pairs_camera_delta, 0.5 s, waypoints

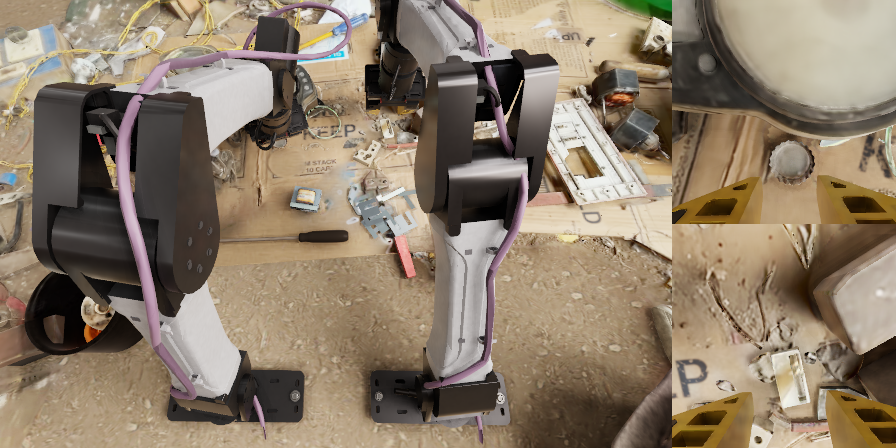R 102 -223 653, 2 19 98, 100 0 -2, 38. L -115 -180 642, -15 -5 99, 94 -32 12, 27. Camera 573, -2 -39 -92

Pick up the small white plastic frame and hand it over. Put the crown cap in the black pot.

R: position x=+0 y=+8 z=+14 rotation rx=+0.0 ry=-0.1 rz=+0.1 grip=-1 | L: position x=+1 y=+6 z=+12 rotation rx=+0.0 ry=+0.6 rz=-0.1 grip=+21
